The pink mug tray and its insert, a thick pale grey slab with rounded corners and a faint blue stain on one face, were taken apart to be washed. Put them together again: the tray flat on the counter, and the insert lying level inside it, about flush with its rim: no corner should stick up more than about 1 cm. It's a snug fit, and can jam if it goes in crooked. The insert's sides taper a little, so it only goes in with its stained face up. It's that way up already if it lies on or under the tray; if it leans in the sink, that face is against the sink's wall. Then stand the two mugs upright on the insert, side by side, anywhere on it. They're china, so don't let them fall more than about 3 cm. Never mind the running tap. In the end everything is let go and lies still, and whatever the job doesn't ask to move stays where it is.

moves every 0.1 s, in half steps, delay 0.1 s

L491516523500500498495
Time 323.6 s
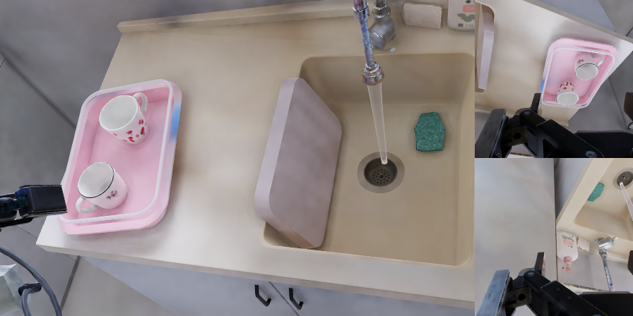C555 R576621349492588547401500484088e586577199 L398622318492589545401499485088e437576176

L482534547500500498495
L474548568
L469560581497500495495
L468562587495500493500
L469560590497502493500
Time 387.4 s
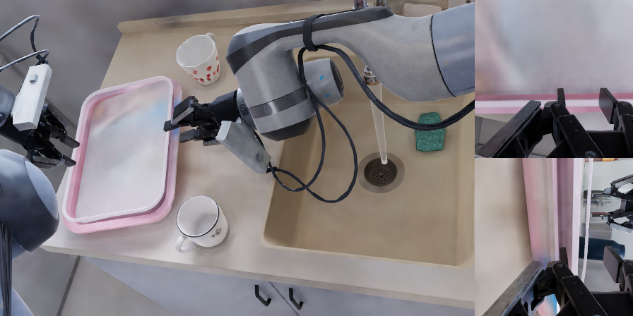C555 R406695393404526506474404501044e555632337 L351696392527596498499498400042e397592299

R497496504 L529488518502500490500
R500494502 L529488518502500490500
R502494502 L523490515502502492500
R502496500 L516496511
L509500508
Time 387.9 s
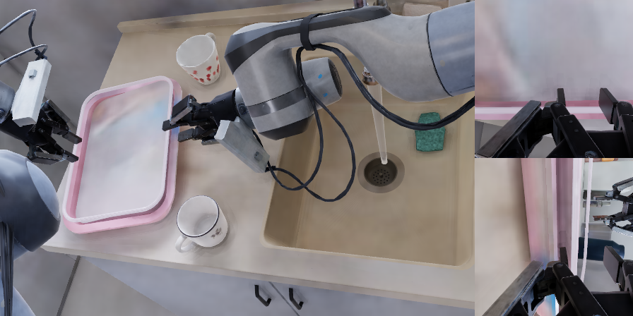C555 R406694394404527506473404500044e554631337 L354694394531595499500499400042e397593299

L504502503
R501502496
R501502496
R501502496
hold
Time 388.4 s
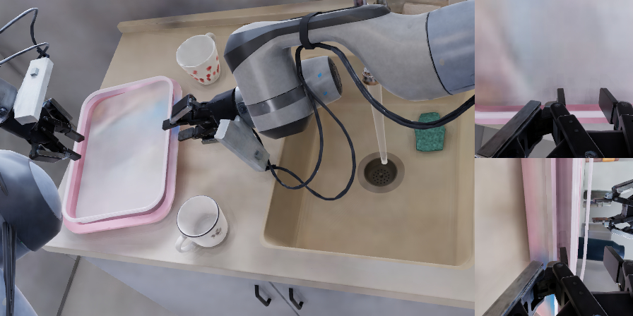C555 R406694394404527506473404500044e554631337 L354694394531595499499499400042e397594300

hold
hold
hold
hold
hold
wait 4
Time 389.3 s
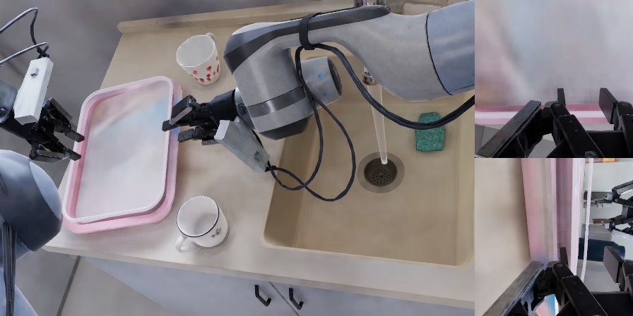C555 R406694393404527506473404501044e554631337 L354694394531595499499499400042e397594300

L498514498
L496528499
L496542499
L494556499502498500500
L495558503
L497556505
L494552501
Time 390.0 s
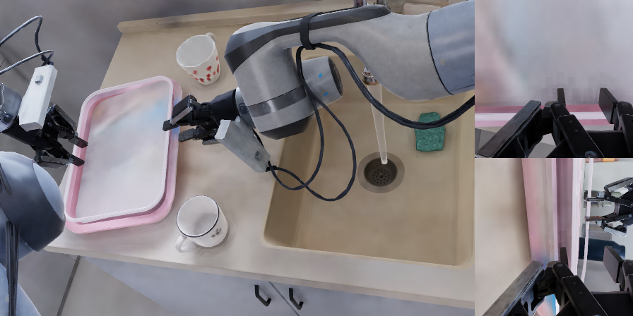C555 R406694393404527506473404501044e554631337 L354701394531595498500498400042e396596301

L490548498502500502500
L485548495501500504500
L483552494501500506500
L481554494499500506500
L480560490498500508500
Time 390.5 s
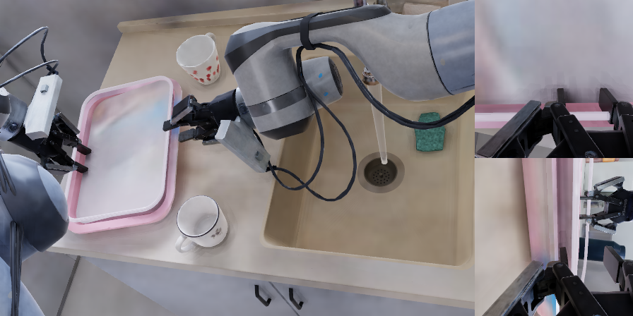C555 R406694393404527506473404501044e554631337 L352705393531595498500498400042e395599302

L478568489496500507500
L478568487496500507500
L478572487496500507500
L477578485496500509500
L473582484496500509500
L471588482496500509500
L469594481494500511500
L468596479494500511500
L470594479494500511500
L470594479494500511500
L470594479494500511500
L470594479494500511500
L470594479494500511500
L470594479494500511500
L470594479494500511500
L470594479494500511500
L470594479494500511500
L470594479494500511500
L478564487496500507500
L489534494499500504500
L496510497500500502500
L505486503502500498500
L509486504
L515484505
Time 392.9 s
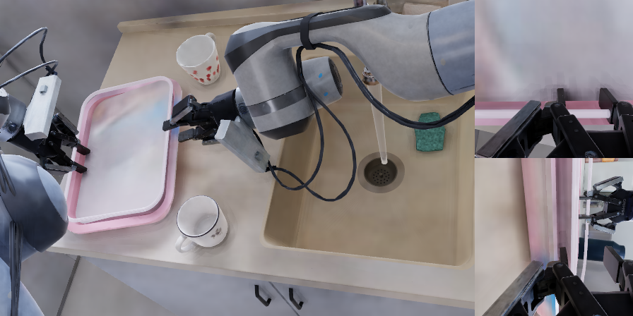C555 R406694393404527506473404501044e555631337 L352705393531595499500499400042e395599302

L514490503
L510496500
L509504498
L507508497
L507508497
L507508497
L505508497
L505508497
L503506496
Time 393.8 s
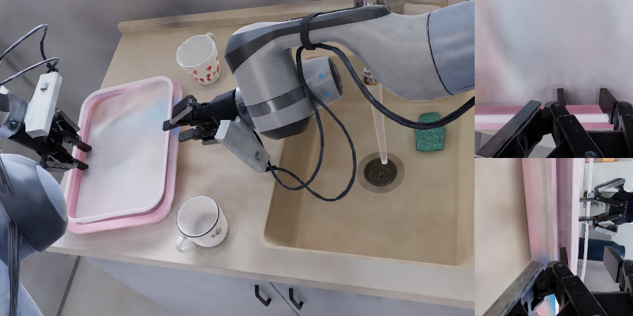C555 R406694393404527506473404501044e555631337 L353704394531595499499500400042e395598302

L500504498
L500502500
hold
hold
hold
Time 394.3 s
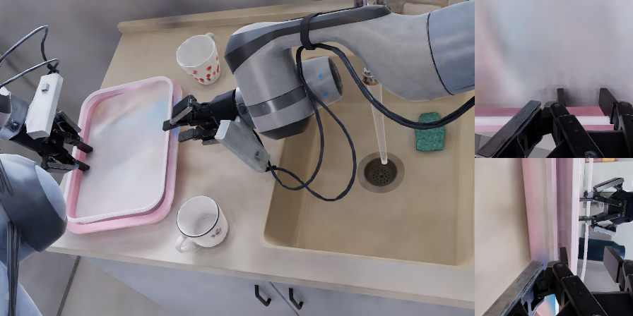C555 R406694393404527506473404501044e555631337 L353705394532595500499500400042e395598301

hold
hold
L502518492
L502534488496500499500
L501554486
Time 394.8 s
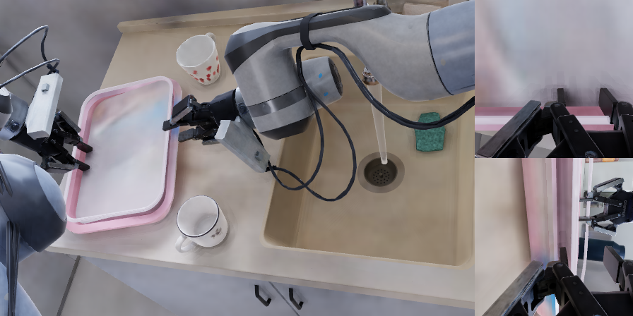C555 R406694393404527506473404501044e555631337 L353705394531595500500500400042e395598301

L498574481492502500500
L494592478491502502500
L491606476491502504500
L489614473489502504500
L485622472489502506500
L482628470489502506500
L480632469488502508500
L473632470488502508500
L467632471488502510500
L463632470490502510500
L463632470490502510500
L463632470490502510500
L463632470490502510500
L463632470490502510500
L463632470490502510500
L463632470490502510500
L463632470490502510500
L463632470490502510500
L463632470490502510500
L463632470490502510500
L463632470490502510500
L463632470490502510500
L463632470490502510500
L500500500500500500500
hold
L500500498
hold
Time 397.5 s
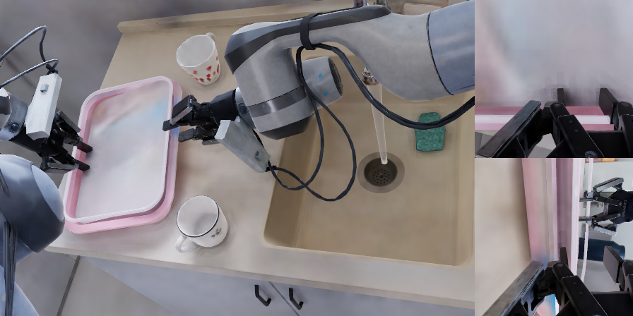C555 R406694393404527506473404501044e554631337 L353705394532595501500501400043e395598301

R488502500 L501510496497502495500
R476504499 L499520494494502489500
R467508499 L500530492494502489500
R463510503 L500540492494502491500
R464512505 L499548494493504494500
R468512508 L502554492493504494500
R473506505 L507554493491504494500
